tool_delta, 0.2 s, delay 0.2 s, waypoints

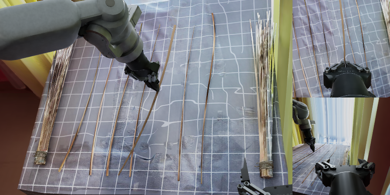R 65 692 301, -1 25 97, 100 -2 1, 102. L -184 788 567, 14 99 4, 93 -11 -35, 4. Camera 869, -22 80 55, 97 26 0

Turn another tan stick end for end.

L497495497494494579496
